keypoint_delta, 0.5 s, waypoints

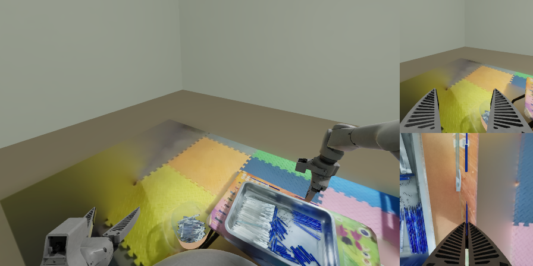R 519 655 510, 1 100 -1, 58 0 81, 2. L -247 445 300, -3 35 93, 100 1 3, 119. Base. Camera 677, 0 50 87, 100 -1 0

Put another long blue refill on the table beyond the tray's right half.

R497504500490500487506501512 B500500500
